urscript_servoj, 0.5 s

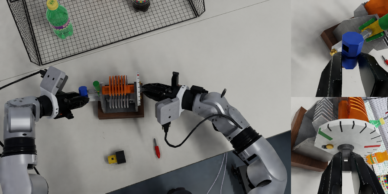R joints -48 -42 35 13 0 -17 34, 369 -29 113, 49 81 -31, 62 -8 78, 10. L joints -76 53 -49 48 -52 50 -63, 378 132 99, 27 -72 -64, -62 -63 46, 20. Camera 87 22 917, 31 -5 -95, -17 -99 0
servoj([-0.8323, -0.7361, 0.6039, 0.2252, 0.0018, -0.3021, 0.5853]) # right
rq_move(224) # right
servoj([-1.3199, 0.9283, -0.8628, 0.8295, -0.9149, 0.8682, -1.1026]) # left
rq_move(193) # left

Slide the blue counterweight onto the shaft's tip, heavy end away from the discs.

rq_move(255) # right
servoj([-1.2995, 0.9336, -0.8353, 0.7679, -0.9499, 0.9049, -1.0424]) # left
rq_move(255) # left
